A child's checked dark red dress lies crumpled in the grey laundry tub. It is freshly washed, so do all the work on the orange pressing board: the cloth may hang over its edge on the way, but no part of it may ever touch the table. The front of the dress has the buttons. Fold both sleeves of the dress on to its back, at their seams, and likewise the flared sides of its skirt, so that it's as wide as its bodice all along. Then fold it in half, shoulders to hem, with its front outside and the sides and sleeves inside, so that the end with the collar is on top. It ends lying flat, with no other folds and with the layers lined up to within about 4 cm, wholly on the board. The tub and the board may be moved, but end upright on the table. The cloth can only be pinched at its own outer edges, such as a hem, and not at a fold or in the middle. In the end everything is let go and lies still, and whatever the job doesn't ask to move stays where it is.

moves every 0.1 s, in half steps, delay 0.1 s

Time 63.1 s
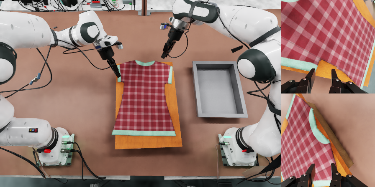C569 R535720390464580451550560562036e608617326 L467721357535578449539438432036e386600311

R550494428520572458500 L474486346532444540500
R550496434520570458500 L476484352532444538500
R548494438520570458500 L480480356534444536500
R546492440520570460500 L482478362534444534500
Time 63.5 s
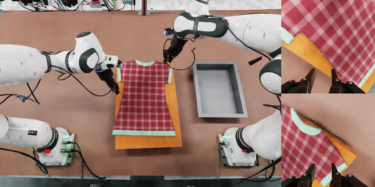C569 R539720381471591471581540544036e612602308 L464721332525590466566458438036e387591279

R544490444522570460500 L484476364536444532500
R542490446522568462500 L488474366536444530500
R540490448520566464500 L490472368536446528500
R534500456518558470500 L496480384532452524500
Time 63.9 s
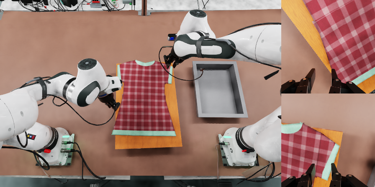C569 R544719372487598489598515516036e616596297 L462721309511598483586482451036e383594249

R528510466516552476500 L500488396528456520500
R518528480512538484500 L510506426520466510500
R510544488508526490500 L518522448512474504500
R502558498506516496500 L524540470504484498500
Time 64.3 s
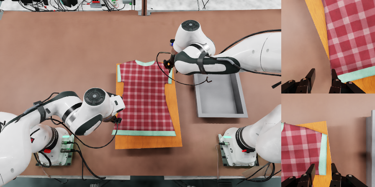C569 R547721366499600497600500492036e618594292 L460723294498600499594502466036e377602230

R494570506504510498500 L532552486500488494500
R492558512504506500500 L534538494498490490500
R492544512 L536524490494492490500e530486526
R492524512 L536508484492492490500
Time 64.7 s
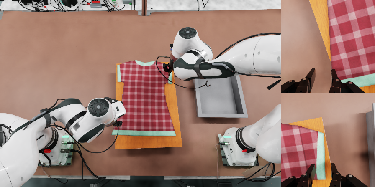C569 R547728365501600498599499489036e616595293 L459730293495600504595506469036e380603228

R494512510 L538498484492494490500
R494506510 L540494484492494488500
R494504510 L540492482492494488500
R494506508 L534494484494496490500
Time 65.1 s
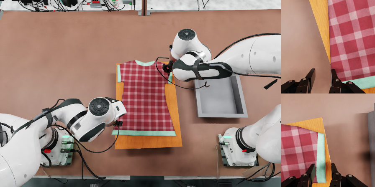C569 R547729365501600499599499488036e614595294 L460731293497600503596504471036e381602229

R498506506 L524496488494498494500
R500506506 L514498492
R500506504 L504500496
hold
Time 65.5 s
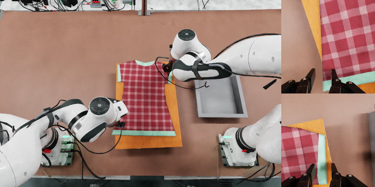C569 R547730366500600500599500487036e614595294 L464730291500600500596500472036e382601231

L498498504
L498498504
R496496500 L498498504
R496496500 L498498502
R496496500
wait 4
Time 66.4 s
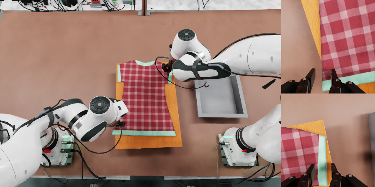C569 R547730367500600500599500487036e613596295 L464730291500600499596500472036e382601232

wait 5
R502504498 L500502500
R502508498 L504506500
R502512500 L506510498
R502516500 L510514498
R502518500 L510518498
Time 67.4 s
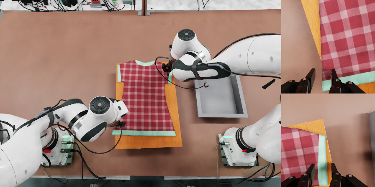C569 R547730366500600500599500486036e613596295 L464730290500600499596500472036e382601231

R500520500 L512520498
R500520502 L510520498
R498518504 L512522496
R496518504 L512522494
